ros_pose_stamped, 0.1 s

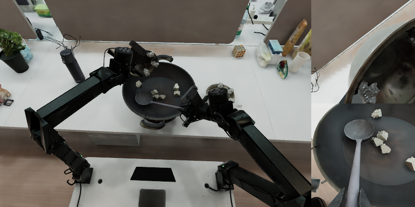R 231 -111 219, 48 70 -53, 81 -59 -4, 15. L 441 119 298, 92 0 -39, -25 -77 -59, 4. Camera -178 -34 855, 56 4 -83, 4 -100 -2
right_pose: {position: {x: 0.2306, y: -0.1115, z: 0.2186}, orientation: {x: -0.784, y: -0.387, z: -0.424, w: 0.236}}
right_gripper: {position: 0.0155}
left_pose: {position: {x: 0.4405, y: 0.1195, z: 0.2977}, orientation: {x: -0.782, y: 0.283, z: -0.521, w: 0.190}}
left_gripper: {position: 0.0036}

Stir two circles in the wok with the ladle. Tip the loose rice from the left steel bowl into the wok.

right_pose: {position: {x: 0.2454, y: -0.1087, z: 0.2169}, orientation: {x: -0.779, y: -0.372, z: -0.448, w: 0.232}}
right_gripper: {position: 0.0000}
left_pose: {position: {x: 0.4418, y: 0.1140, z: 0.2976}, orientation: {x: -0.781, y: 0.284, z: -0.527, w: 0.179}}
left_gripper: {position: 0.0000}
